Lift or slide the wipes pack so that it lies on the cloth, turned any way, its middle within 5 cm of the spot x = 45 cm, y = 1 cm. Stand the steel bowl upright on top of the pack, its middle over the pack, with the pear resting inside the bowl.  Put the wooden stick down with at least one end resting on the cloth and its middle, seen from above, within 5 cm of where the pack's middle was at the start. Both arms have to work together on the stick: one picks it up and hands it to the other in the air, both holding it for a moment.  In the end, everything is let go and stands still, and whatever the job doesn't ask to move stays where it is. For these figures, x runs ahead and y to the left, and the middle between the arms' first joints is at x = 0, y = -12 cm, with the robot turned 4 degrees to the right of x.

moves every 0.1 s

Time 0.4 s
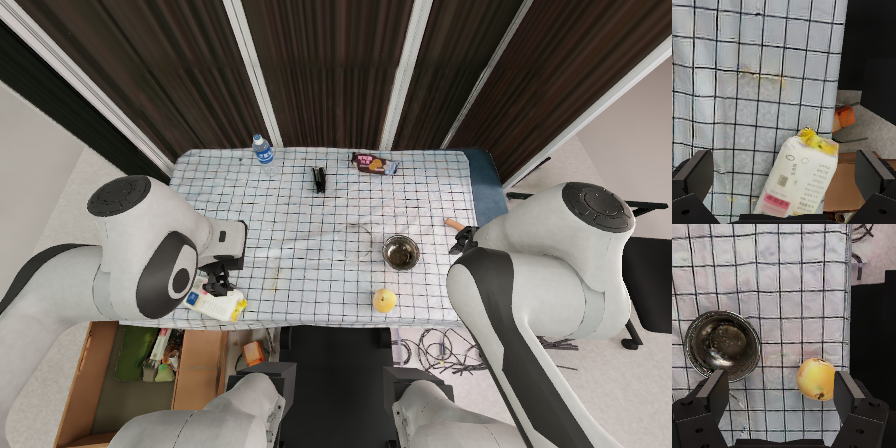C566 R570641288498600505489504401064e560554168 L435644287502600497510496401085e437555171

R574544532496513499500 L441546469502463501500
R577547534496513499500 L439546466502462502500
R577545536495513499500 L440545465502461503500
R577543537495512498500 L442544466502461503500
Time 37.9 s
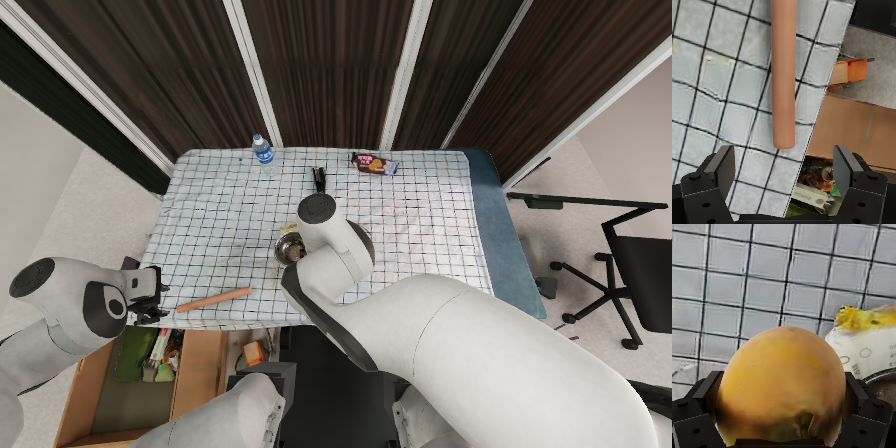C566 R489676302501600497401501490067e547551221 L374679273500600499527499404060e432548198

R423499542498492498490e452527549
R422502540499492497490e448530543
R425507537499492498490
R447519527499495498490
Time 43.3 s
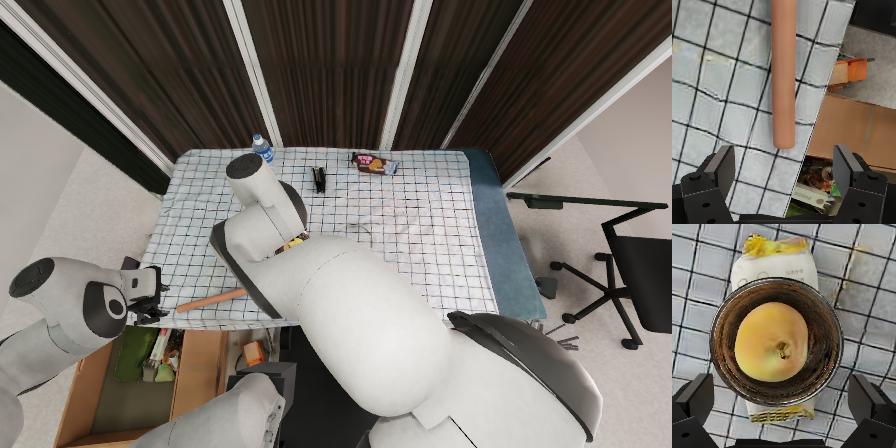C566 R459667317502600495402501480081e527561232 L374679273500600499527499404060e432548198

R509460496
R509481497
R509496498501500497500
R509502498501500496500
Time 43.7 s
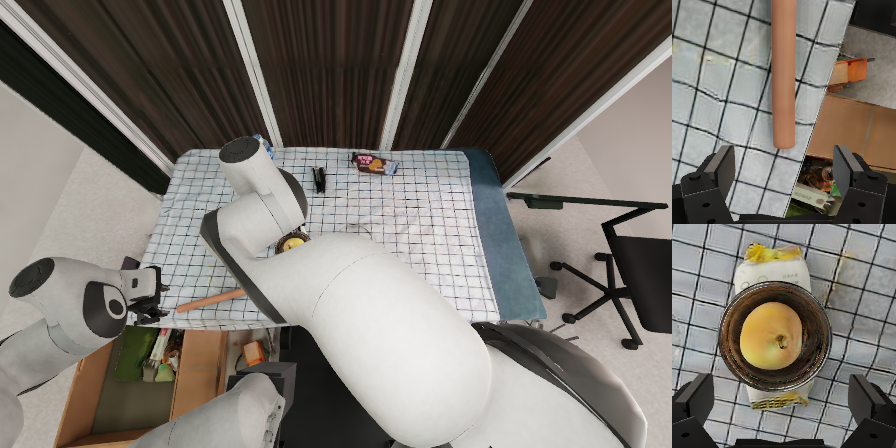C566 R460659317500600495402499480081e530559230 L374679273500600499527499404060e432548198

R508502499501500496500
R508502499501500496500
R507501499501501497500
R505501499
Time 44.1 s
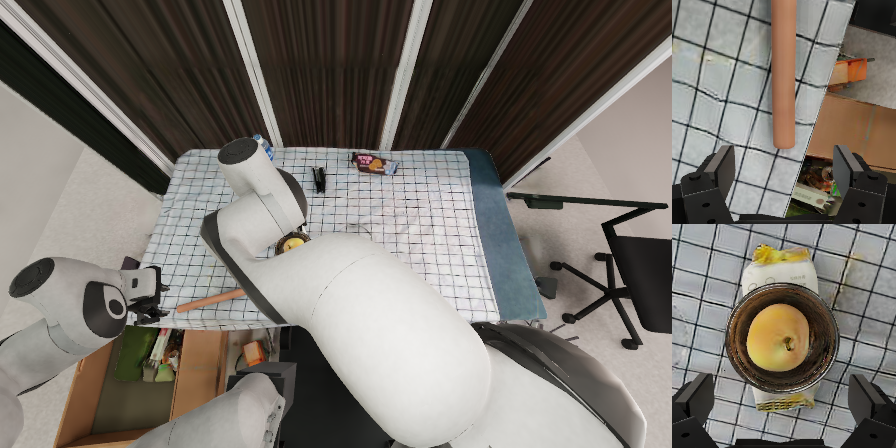C566 R461659317503600495402502480081e530559230 L374679273500600499527499404060e432548198

R503501499
R502501498
R501500498
hold
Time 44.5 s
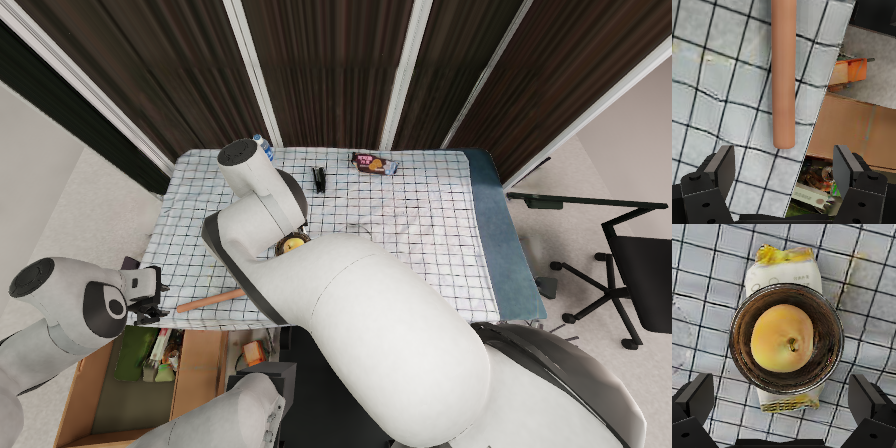C566 R462660317504600496402503481081e530559230 L374679273500600499527499404060e432548198

hold
hold
hold
hold
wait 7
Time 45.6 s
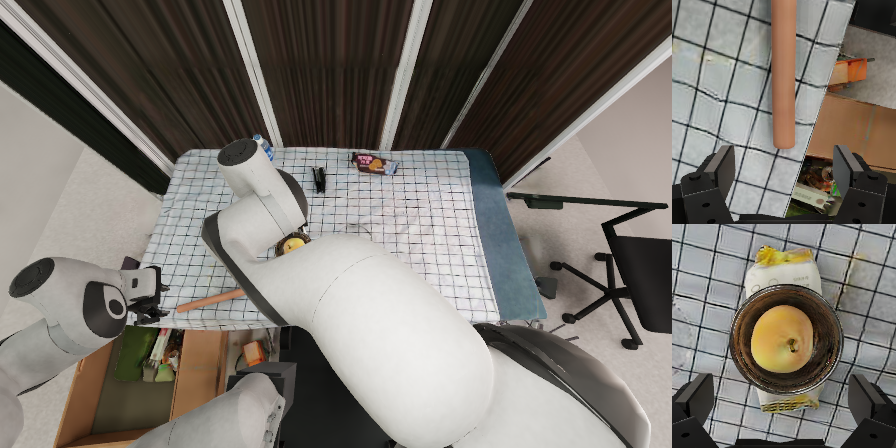C566 R462659316504600496402503481081e530559229 L374679273500600499527499404060e432548198

hold
hold
hold
hold
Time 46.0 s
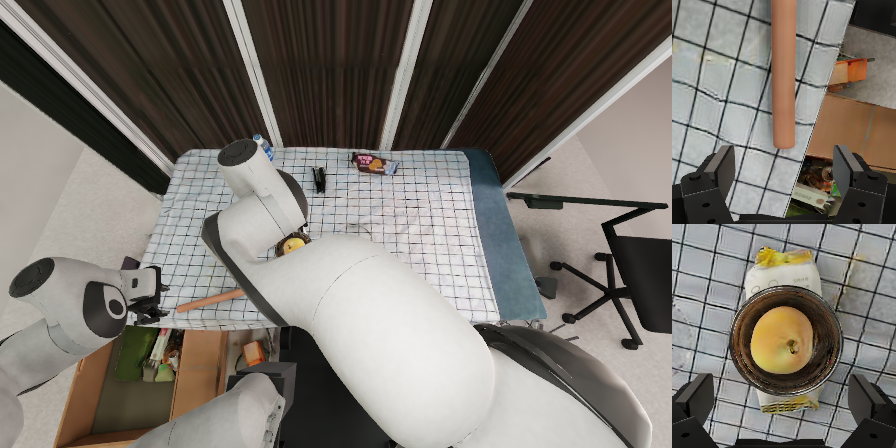C566 R462659316504600495402503481081e530558229 L374679273500600499527499404060e432548198

hold
hold
hold
hold
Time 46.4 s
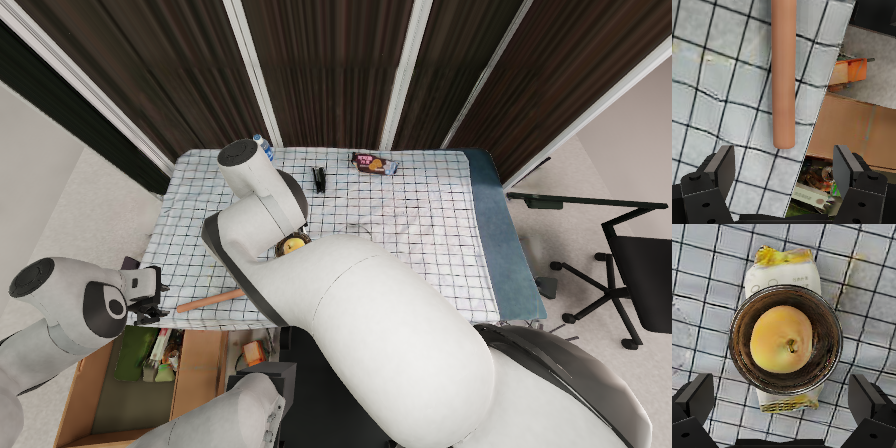C566 R462659316503600496402502481081e530558229 L374679273500600499527499404060e432548198

hold
hold
hold
hold
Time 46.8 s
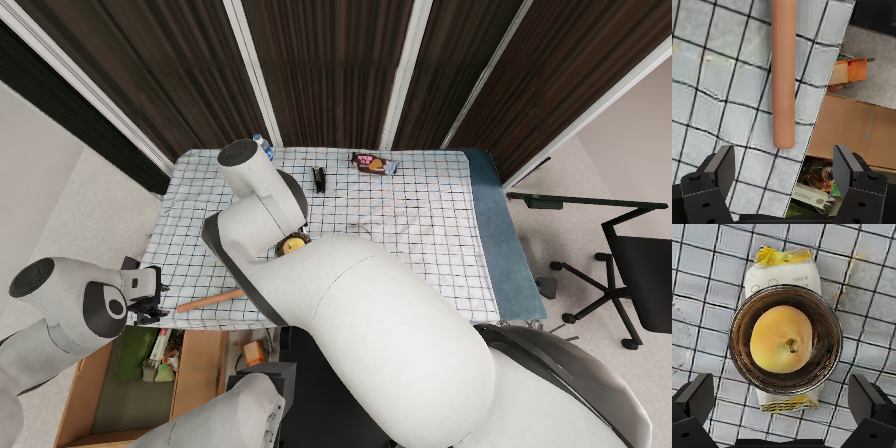C566 R462659316503600496402502481081e530558229 L374679273500600499527499404060e432548198

done
